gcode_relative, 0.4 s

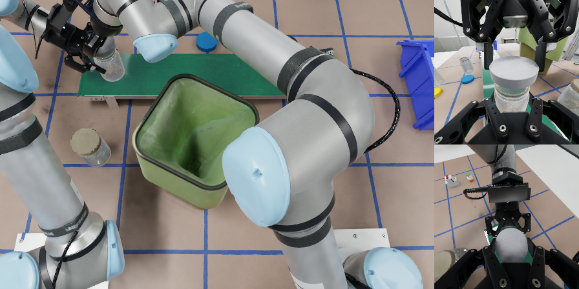R 586 275 206, 20 42 -89, 90 -43 0, 72. L 584 269 129, -31 -84 -45, -94 34 0, 72. Camera 0 -5 926, 38 -3 -93, -2 -100 3

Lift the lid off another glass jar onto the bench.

T1 G91 G1 X-0.5 Y0.5 Z-0.3 A0.0 B0.0 C0.0 S31.8
T2 G91 G1 X0.0 Y0.0 Z0.0 A0.0 B0.0 C0.0 S31.4
